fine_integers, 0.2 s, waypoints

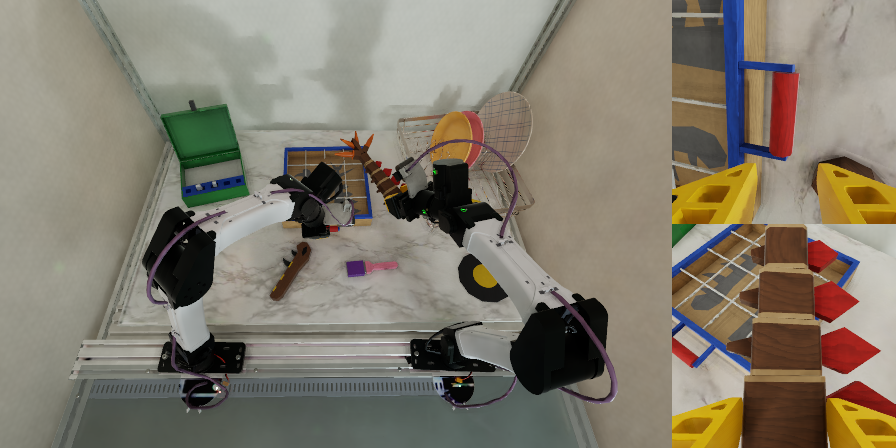R 348 -172 205, 65 46 -61, 60 -80 3, 41. L 321 18 103, 27 -21 -94, -96 -10 -25, 30. Camera -116 -2 854, 51 -2 -86, -1 -100 2
34782,-17219,20457,-24757,-8423,-12364,4138,32108,1792,10275,-22457,20903,-5331,3003

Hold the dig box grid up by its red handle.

36341,-22482,20758,-27948,-3575,-11247,0,32138,328,7507,-22281,21875,-5470,3108
